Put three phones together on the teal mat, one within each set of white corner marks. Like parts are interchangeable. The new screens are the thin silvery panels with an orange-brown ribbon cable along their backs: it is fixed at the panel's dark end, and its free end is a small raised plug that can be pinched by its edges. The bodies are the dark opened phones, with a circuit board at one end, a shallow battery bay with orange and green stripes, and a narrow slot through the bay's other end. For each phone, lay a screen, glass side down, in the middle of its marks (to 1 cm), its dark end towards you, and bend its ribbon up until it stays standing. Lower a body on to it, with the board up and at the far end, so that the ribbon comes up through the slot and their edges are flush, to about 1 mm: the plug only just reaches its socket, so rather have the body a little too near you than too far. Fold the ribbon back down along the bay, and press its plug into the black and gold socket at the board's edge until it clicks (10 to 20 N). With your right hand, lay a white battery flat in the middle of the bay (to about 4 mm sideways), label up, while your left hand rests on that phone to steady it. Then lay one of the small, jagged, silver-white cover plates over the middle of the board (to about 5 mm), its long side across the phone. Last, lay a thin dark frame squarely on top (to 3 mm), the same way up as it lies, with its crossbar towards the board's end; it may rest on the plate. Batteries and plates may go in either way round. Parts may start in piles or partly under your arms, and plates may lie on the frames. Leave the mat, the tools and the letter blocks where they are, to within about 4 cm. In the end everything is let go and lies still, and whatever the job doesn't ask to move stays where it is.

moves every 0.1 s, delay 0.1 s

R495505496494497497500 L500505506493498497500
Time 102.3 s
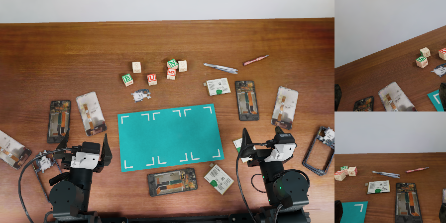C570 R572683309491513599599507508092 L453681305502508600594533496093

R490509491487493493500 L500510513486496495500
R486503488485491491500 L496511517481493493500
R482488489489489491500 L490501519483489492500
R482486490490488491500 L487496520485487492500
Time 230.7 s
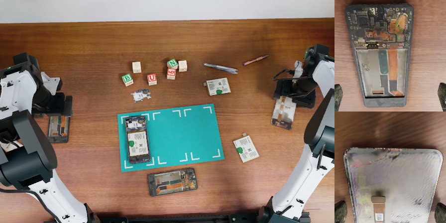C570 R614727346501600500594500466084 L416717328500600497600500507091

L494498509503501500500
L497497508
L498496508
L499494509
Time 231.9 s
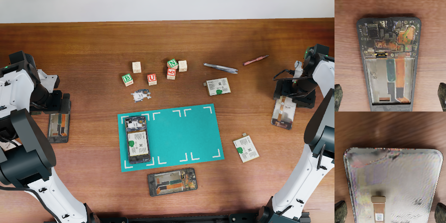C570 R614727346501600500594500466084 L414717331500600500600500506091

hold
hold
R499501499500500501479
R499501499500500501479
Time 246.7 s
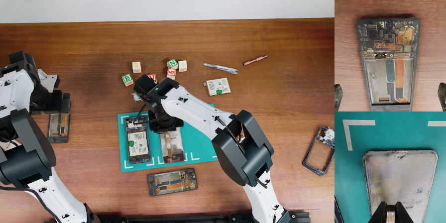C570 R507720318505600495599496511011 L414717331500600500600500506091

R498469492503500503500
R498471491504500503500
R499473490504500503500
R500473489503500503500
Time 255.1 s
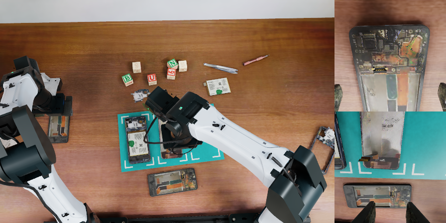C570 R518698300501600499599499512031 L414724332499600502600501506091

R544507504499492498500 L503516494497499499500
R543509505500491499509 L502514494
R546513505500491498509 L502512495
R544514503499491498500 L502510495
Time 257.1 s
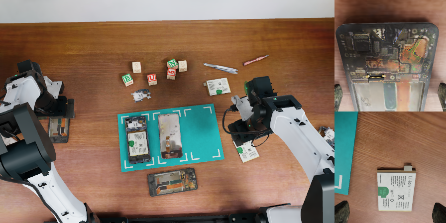C570 R568710311500600505594499535079 L415728331500600500600500507091

R510522490495499498500
R510523489494499498500
R509523489494499498500
R508520488493500499500
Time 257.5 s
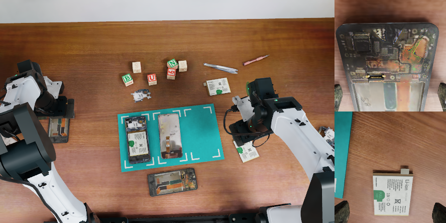C570 R570712312499600506594498535079 L415728331500600500600500507091

R507518487493500499500
R507516488494500499500
R506516488494500499500
R506516488494500499500
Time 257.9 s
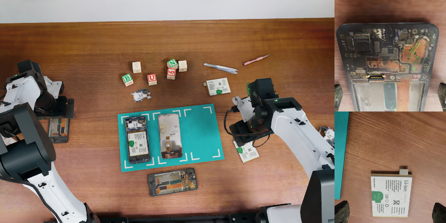C570 R570713312500600506593498535079 L415728331500600500600500507091

R506516488494500499500
R505512491495500499500
R503507495
R501503498
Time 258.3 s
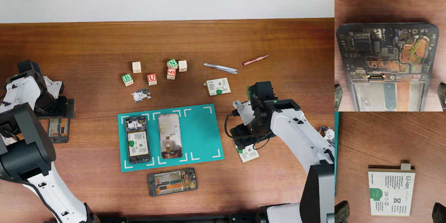C570 R571716309500600501594499535079 L415728331500600500600500507091

R500502499
R500501500
hold
hold
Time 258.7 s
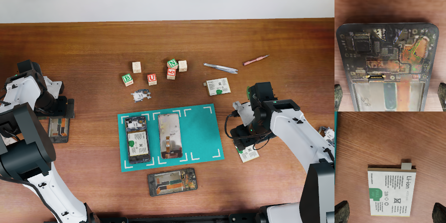C570 R571717309500600500593500536079 L415728331500600500600500507091

hold
L500501499500500500472
L500501499500500500472
L501501499500500500486
L501501498499500500494
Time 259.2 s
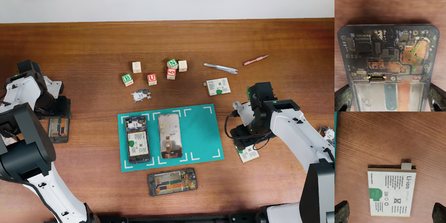C570 R571717309500600500593500536079 L414728331500600500600500507070

L501501498499500500494
L500501498500500500494
L496480508505500502504
L492460518510500504500
L505446514508501503500
L517432512506502502500
L527439509507501501500
L534455509507500501500
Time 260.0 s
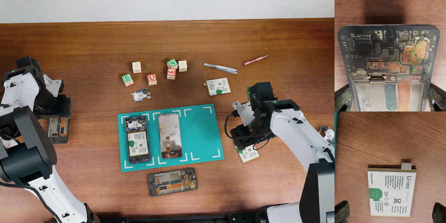C570 R571717309500600500593500536079 L418720330501600498600499507070

L538471500504499500500
L532481495
L534479496503498499500
L536474499505497499500
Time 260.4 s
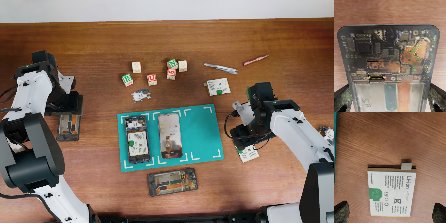C570 R571717309500600500593500536079 L428715329501600498600499505070

L542469501506497499500
L531472503506498499500
L531474503506497498500
L535475501506497498500
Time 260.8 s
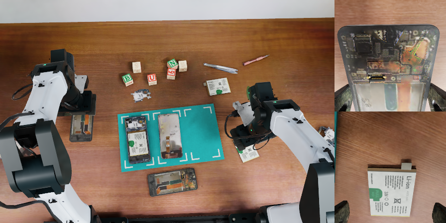C570 R571717309500600500593500536079 L440712329501600498600499506070

L544473500506497498500
L547469503508498497500
L545467506509497497500
L543466507509496497500
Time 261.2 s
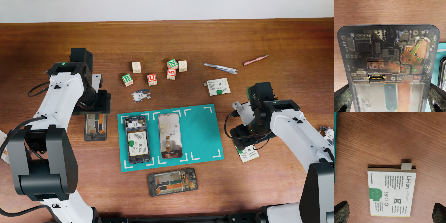C570 R571717309500600500593500536079 L452709328501600500600499506070

L533469507508496497500
L534469506508496497500
L538467505508497497500
L545465504508498497500
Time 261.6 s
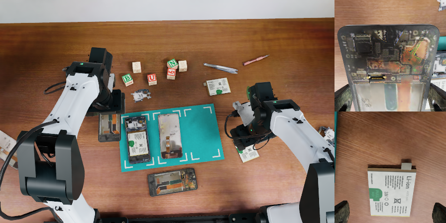C570 R571717309500600500593500536079 L463707327502600500600498508070

L534467506509498497500
L533472506508497497500
L536476505506496497500
L545479504504497498500
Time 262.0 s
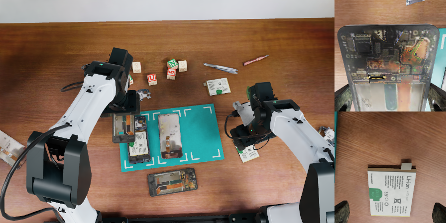C570 R571717309500600500593500536079 L475705326502600501600498508070

L534481505504498498500
L533484505504497498500
L536483503504497498500
L546480503505498498500
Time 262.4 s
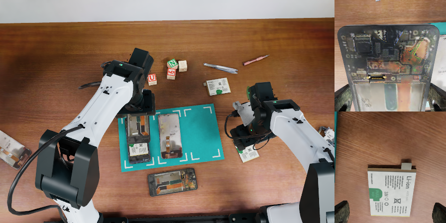C570 R571717309500600500593500536079 L486703325503600502600497509070

L535481504505498498500
L531483505505498498500
L528484505504497499500
L530484505504498499500
